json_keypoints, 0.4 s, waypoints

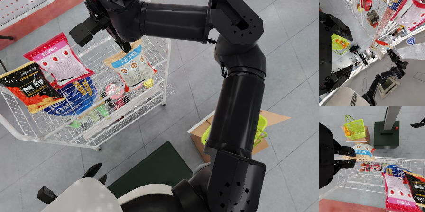R 495 -304 230, -5 -1 -100, 100 3 -5, 11. L 209 13 114, 21 -98 4, -57 -9 82, 94. Camera 121 -172 936, 18 -14 -97, -62 -79 0
{"right": {"points": [501.2, -302.4, 350.2, 479.7, -304.5, 231.1, 511.1, -303.6, 229.6]}, "left": {"points": [184.0, 130.2, 109.8, 177.2, 7.8, 160.8, 241.7, 18.3, 67.9]}}

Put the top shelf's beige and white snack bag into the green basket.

{"right": {"points": [346.4, -370.0, 327.5, 338.2, -371.0, 207.4, 357.7, -375.7, 207.7]}}
